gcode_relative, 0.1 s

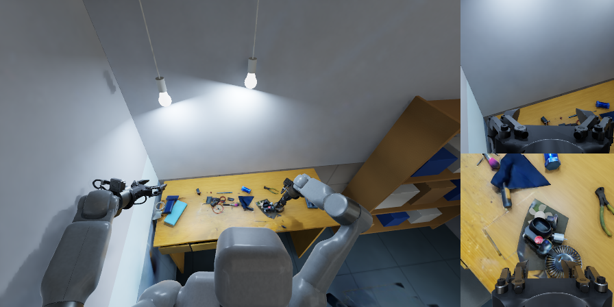R 558 -302 106, 14 24 -96, 81 -59 -3, 52. L 415 334 517, 78 -23 -59, -26 -97 3, 89. Camera -84 11 1212, 70 0 -71, 2 -100 1

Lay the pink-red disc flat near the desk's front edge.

T1 G91 G1 X1.7 Y5.0 Z-4.7 A0.6 B-0.1 C0.6 S30.4
